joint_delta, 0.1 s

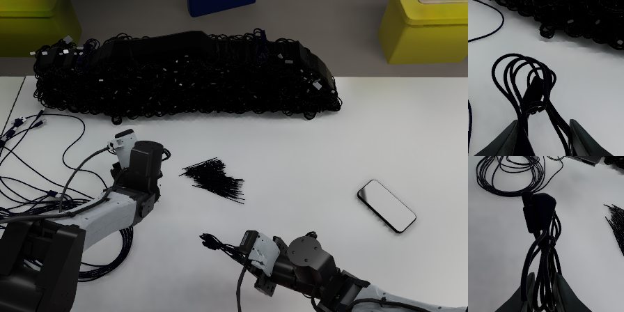R joints 49 89 29 34 -15 -12, 234 20 102, 38 82 -42, 92 -39 8, 16. L joints -15 109 57 10 -35 -28, 470 284 75, 73 40 -55, 48 -88 1, 38. Camera 25 27 850, 51 1 -86, 1 -100 0

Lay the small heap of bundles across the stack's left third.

R446427547408658606484 L611428476527749723462
